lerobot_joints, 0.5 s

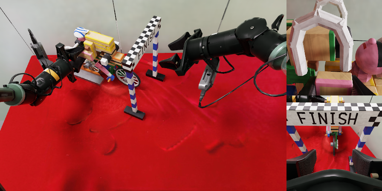R joints 14 104 -80 58 48 95, 423 -66 248, 35 74 -57, 90 -43 0, 67. L joints 8 120 -59 43 -56 -110, 521 233 168, 82 -56 -12, 10 -7 99, 32. Camera 13 -3 693, 52 3 -85, -1 -100 -4
{"right_j1.pos": 14.4, "right_j2.pos": 103.9, "right_j3.pos": -80.4, "right_j4.pos": 57.5, "right_j5.pos": 48.1, "right_j6.pos": 95.2, "right_grip.pos": 67, "left_j1.pos": 7.6, "left_j2.pos": 120.4, "left_j3.pos": -59.3, "left_j4.pos": 43.4, "left_j5.pos": -56.2, "left_j6.pos": -110.3, "left_grip.pos": 32}

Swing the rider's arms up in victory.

{"right_j1.pos": 14.4, "right_j2.pos": 103.9, "right_j3.pos": -80.4, "right_j4.pos": 57.5, "right_j5.pos": 48.1, "right_j6.pos": 95.2, "right_grip.pos": 68, "left_j1.pos": 7.2, "left_j2.pos": 116.0, "left_j3.pos": -59.7, "left_j4.pos": 43.4, "left_j5.pos": -53.1, "left_j6.pos": -97.9, "left_grip.pos": 30}
